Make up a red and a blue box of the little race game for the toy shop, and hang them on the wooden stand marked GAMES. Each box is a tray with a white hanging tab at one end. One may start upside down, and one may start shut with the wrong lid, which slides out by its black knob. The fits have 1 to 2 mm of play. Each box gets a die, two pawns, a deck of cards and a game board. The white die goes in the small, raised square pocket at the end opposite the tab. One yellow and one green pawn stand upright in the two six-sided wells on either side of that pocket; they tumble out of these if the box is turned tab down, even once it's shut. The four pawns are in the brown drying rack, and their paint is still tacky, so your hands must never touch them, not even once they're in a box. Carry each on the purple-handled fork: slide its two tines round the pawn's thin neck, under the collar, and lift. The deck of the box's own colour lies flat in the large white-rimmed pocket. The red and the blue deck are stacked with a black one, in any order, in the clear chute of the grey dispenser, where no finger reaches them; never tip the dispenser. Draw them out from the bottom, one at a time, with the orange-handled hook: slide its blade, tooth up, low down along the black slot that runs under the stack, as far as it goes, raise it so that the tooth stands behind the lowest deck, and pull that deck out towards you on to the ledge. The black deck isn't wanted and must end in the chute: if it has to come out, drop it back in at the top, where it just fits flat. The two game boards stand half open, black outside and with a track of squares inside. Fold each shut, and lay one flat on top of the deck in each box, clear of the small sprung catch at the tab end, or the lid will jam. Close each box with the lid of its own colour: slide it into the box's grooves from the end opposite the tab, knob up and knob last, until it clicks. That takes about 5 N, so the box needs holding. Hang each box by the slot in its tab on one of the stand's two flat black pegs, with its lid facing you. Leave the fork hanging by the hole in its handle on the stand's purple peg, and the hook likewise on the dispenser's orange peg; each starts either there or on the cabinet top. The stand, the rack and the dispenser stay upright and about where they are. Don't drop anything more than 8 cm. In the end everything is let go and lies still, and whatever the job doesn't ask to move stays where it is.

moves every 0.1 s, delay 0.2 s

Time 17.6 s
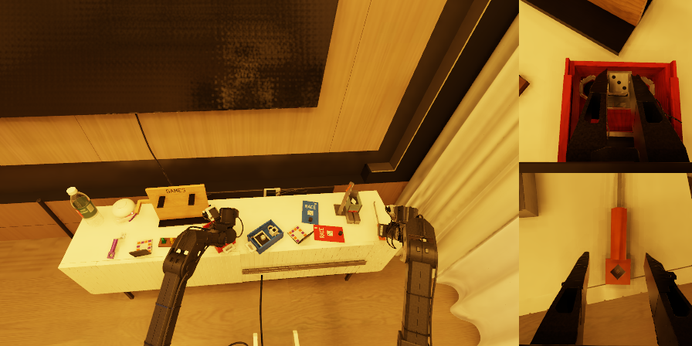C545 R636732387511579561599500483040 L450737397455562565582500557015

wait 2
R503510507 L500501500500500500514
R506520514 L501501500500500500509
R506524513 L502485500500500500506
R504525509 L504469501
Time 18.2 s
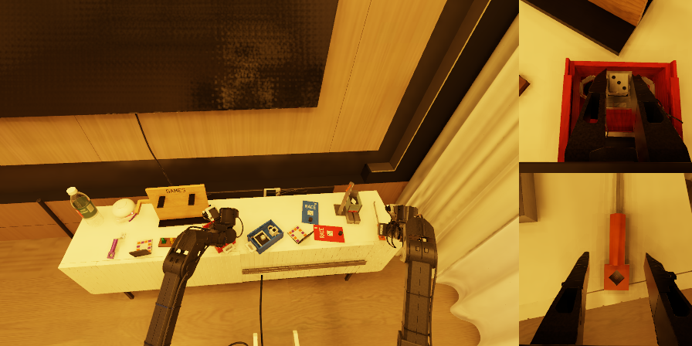C545 R637733389511578562599500483040 L450737397455562565582500557020

R501520508 L521464493497515498500
R501516509 L538467485493530496500
R500509506 L549478475491539496506
R500504503 L551486473491543497506
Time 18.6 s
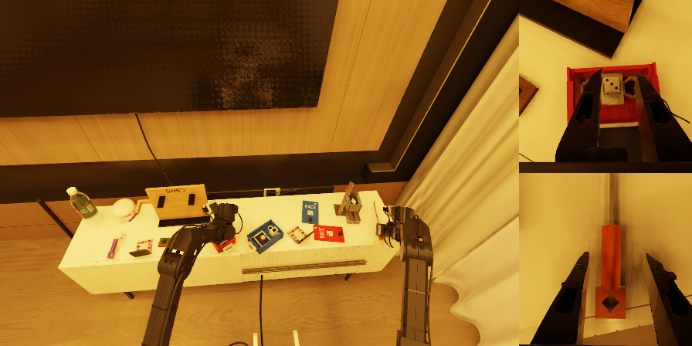C545 R639741392511578561599500483040 L454728396465565568590502545023

R499501500499500500461 L552493473494544497500
R499500501500500500461 L551496474498544496500
R499500501500500500475 L550505475501543495500
R499500501500500500486 L548513476503542495500
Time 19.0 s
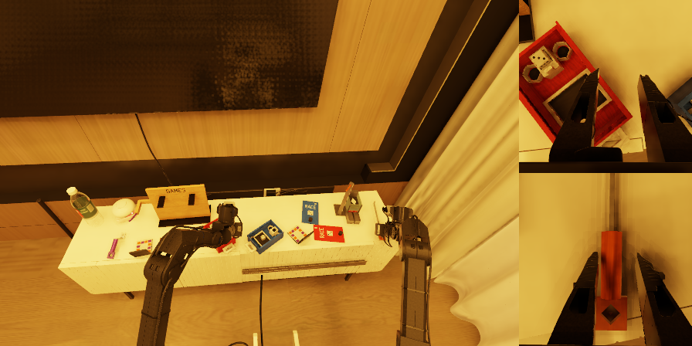C545 R639742393511579561599500483021 L475723387511572568599501483028

R499500500500500500486 L541519480504535495500
R499500500500500500486 L536523483505529495500
L526519490505521496500
L519513495504515497500
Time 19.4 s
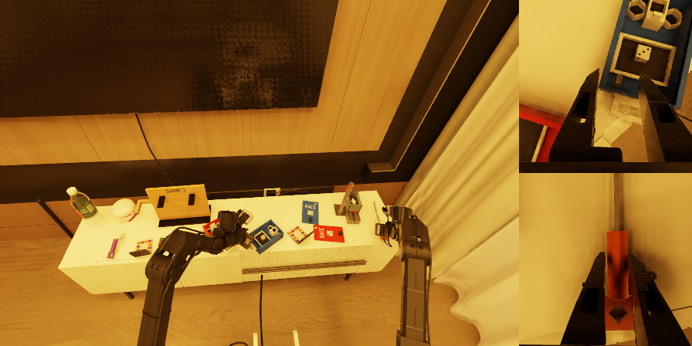C545 R639742393511579561598500483016 L494727379551566555574498433028

L510506500503507498500
L504500502
L501499501
L502499501
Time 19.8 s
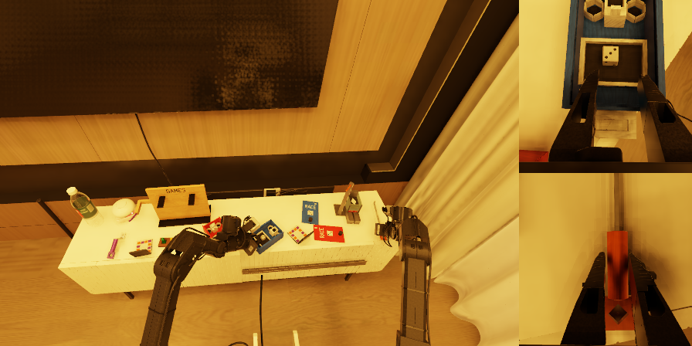C545 R639742393511579561598500483016 L500732376562563547561499421028

L502498501
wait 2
R499487500501499500490 L507507505498500502500
R498475500 L513515510496501504500
R486471490500498500490 L514517511497501503500
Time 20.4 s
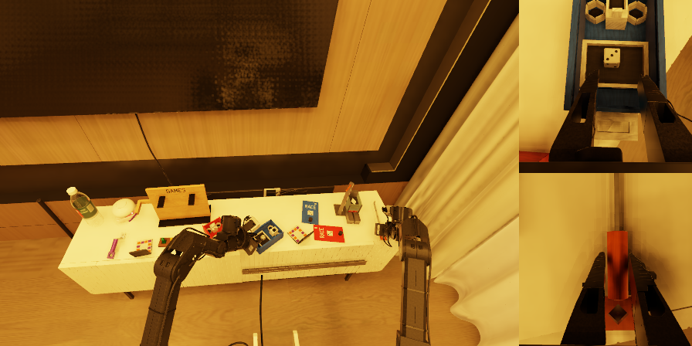C545 R639742393511579561598500483016 L501732377562563547561499421028

R474470481500498499490 L513515508498501502500
R464474468498498499490 L511511507
R457476463498497500490 L511509507
R457476460498496500490 L507506503
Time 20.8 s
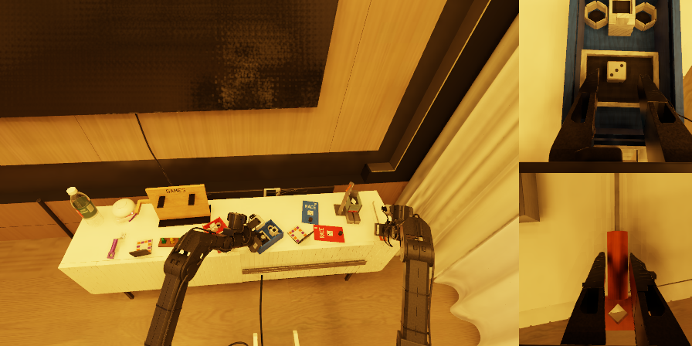C545 R632735387509580559599500484016 L505737381560566544560498420028

R459476460498495500490 L503503500
R463478468498495500490 L501501499499499500471
R466481476497496500490 L501500500500499500471
R477492494498497500490 L501500500500500500484
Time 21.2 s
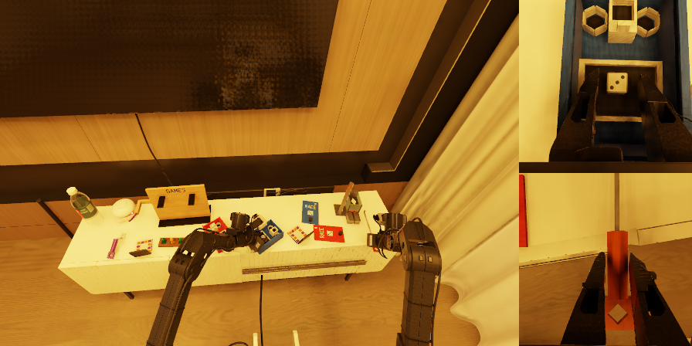C545 R617730372506584554599500488016 L507739383560566544560498420022

R487502508 L501500499500500500486
R497511514 L501486500500500500486
R501515515 L500473501501500500486
R503510509 L512466511500500496490
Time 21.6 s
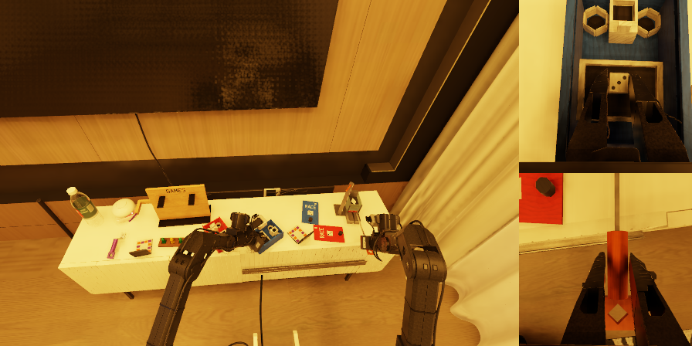C545 R609727369504585553600500492016 L507739382560567544561498420015

R502505504 L523467521500500492490
R502501501 L532481523499501488490
R502498502 L534496519497501486490
R502498502 L523512510498500491490
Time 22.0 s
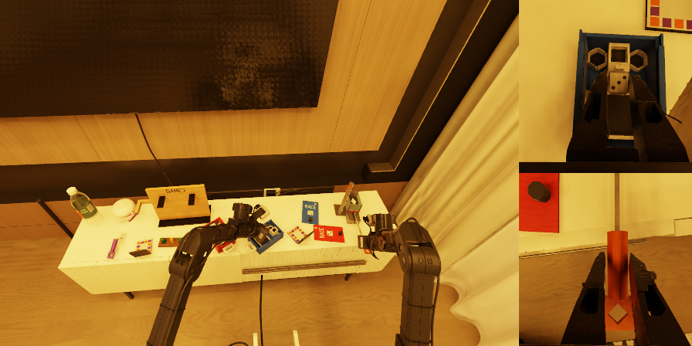C545 R609731371504586552600500492016 L512727387565562544560494420015

R502498502 L513520501
R501499501 L506514497
L503506498
hold
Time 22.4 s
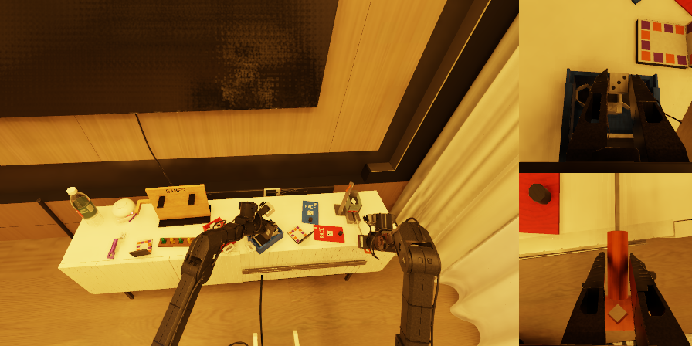C545 R609731372504585552600500492016 L520731391571556543559487420015

hold
hold
R500506499 L496502501
R500511498500502500490 L493504503
R499513496 L494507502
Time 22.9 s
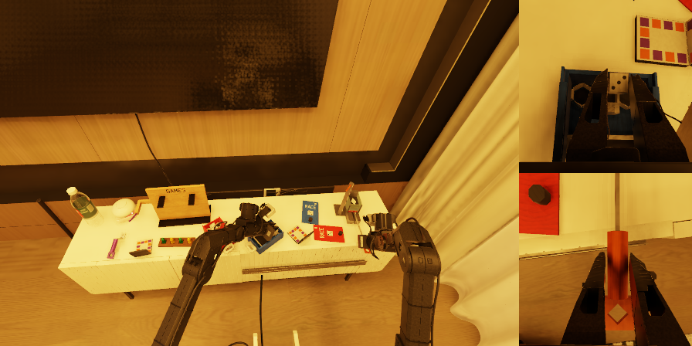C545 R610731372504585553600500492016 L520732391571556543559487420015

R496515492497502501490 L495509502
R494509492498501501490 L498509500
R493502492 L499510499
R492501490 L497506500
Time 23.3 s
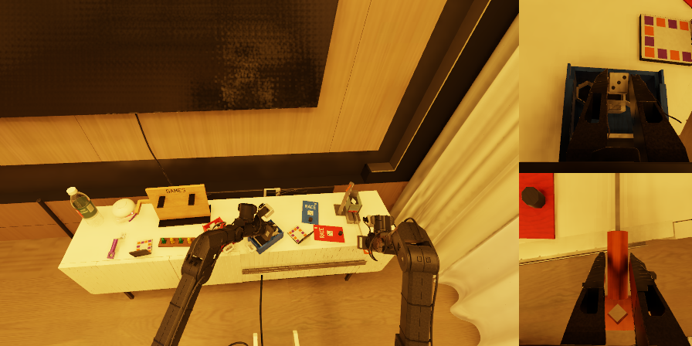C545 R610733372506584553599500489016 L519733391571555543559486420015

R492502488 L495501502
R492502489 L494500503501500501490
R492502489 L495501503
R496504493500499501490 L498502501501499504490
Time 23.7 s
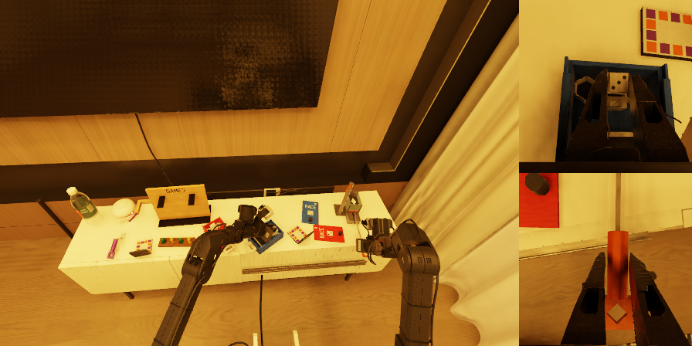C545 R608734369506585553599500489016 L519735391571556543559486420015

R500506498 L501503500501499507490
R503508503 L501504499501500509490
R504510505 L502504499501500509490
R504512505 L502504499501500508490
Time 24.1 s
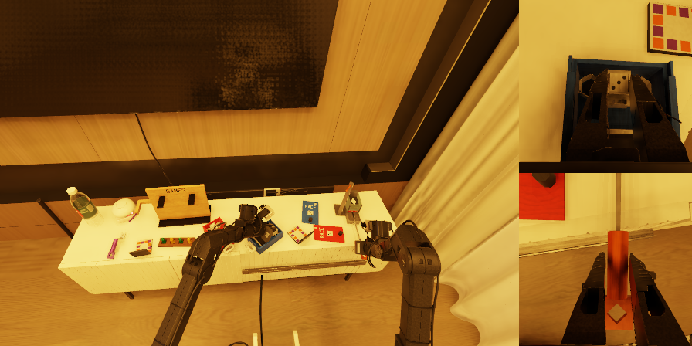C545 R606735368505584554599501490016 L518735392567559544560491421015

R504514505497501500490 L502504499501500508490
R502513507 L501503499500500505490
R501511510 L501501499
R501508506
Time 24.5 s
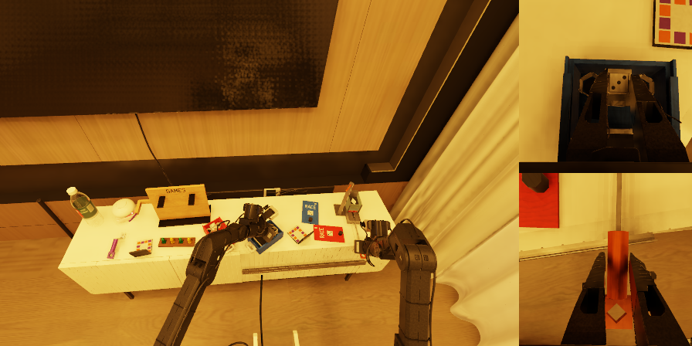C545 R607738371505585553599501490016 L519736391560566545561498421015

R501505501
R501503498
R501502498
R500502498
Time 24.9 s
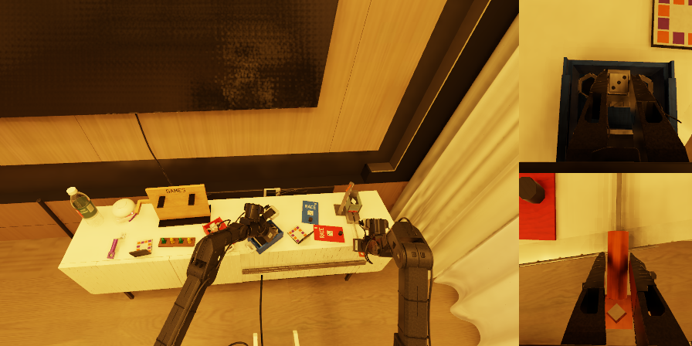C545 R608740373505585553599501490016 L519736391560566545561498421015

R500502499
R500502499
R500502499
hold
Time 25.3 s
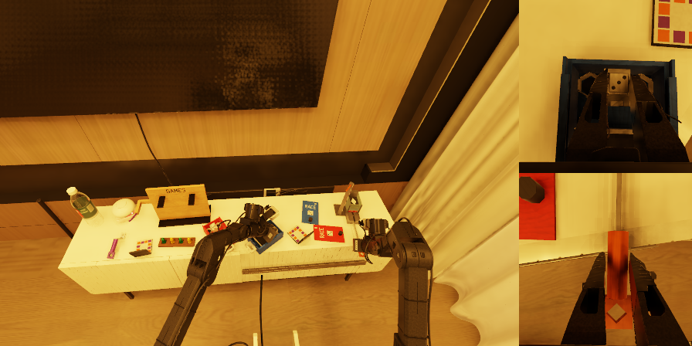C545 R607740373505585553599501490016 L519736391560567545561498421015

hold
hold
R500495499493499501490 L500500500500500500514
R500490499486498503490 L500501500500500500509
R500484501488499503490 L500501500500500500506
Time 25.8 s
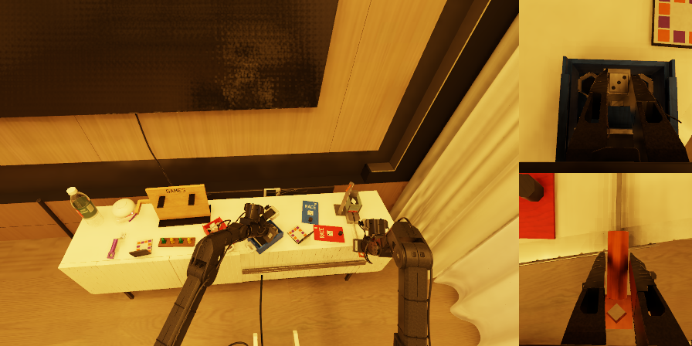C545 R607740372505586551599501490016 L519736391560567545561498421015

R500483500492499502490
R500482500
R500481498
R500482500506500499490
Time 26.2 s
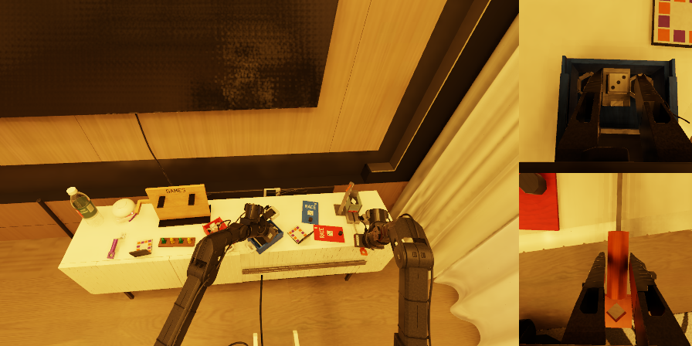C545 R607736372503593537600501490016 L519737391560567544561498421023

R500482504511500498490
R500487506521500497490
R501492508530500496490
R501497504530500497490
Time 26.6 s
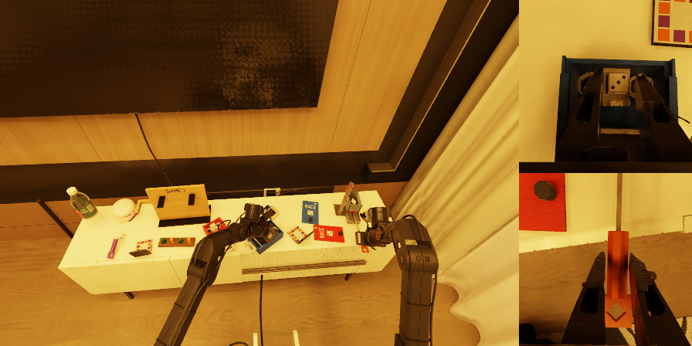C545 R607731373504588546600501490016 L519737391560567544561498421023

R500499503528500497490
R500500503523499498490
R499501501517499499490
R499507497506499500490
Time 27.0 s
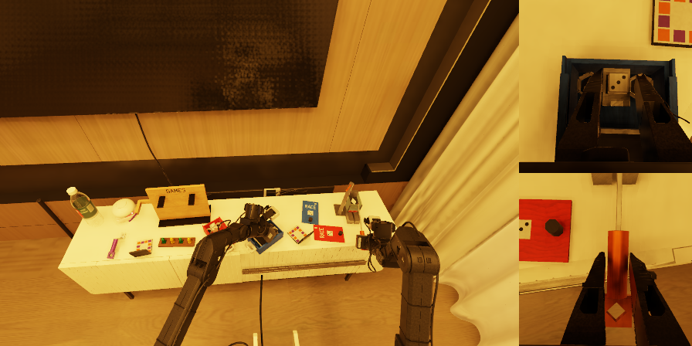C545 R608727377507565575600501490016 L519737391560567544561498421023

R499506497
hold
R499498500
R498498500
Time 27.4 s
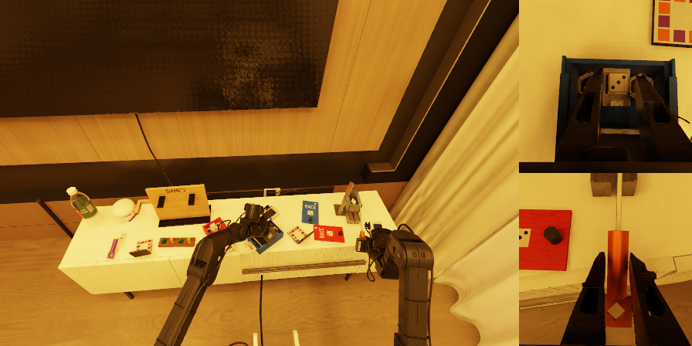C545 R608730376507558581599502490016 L519737391560567544561498421023

R498498500
R499498500
hold
hold
hold
